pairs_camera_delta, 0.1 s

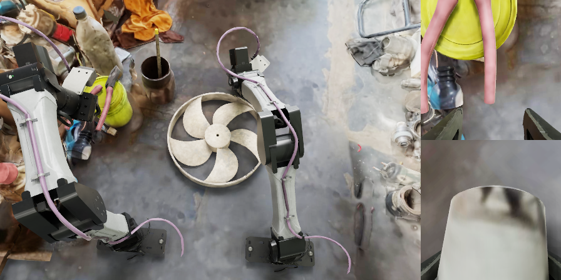R 132 -235 1027, 19 -28 94, 73 69 5, 65. L -326 -81 733, 7 7 100, 98 19 -8, 44. Camera 898, 1 -38 -92

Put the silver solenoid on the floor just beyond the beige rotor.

R: position x=-8 y=-10 z=+12 rotation rx=+4.5 ry=-1.0 rz=-1.1 grip=-41 | L: rotation rx=+0.0 ry=-0.1 rz=+0.0 grip=+1
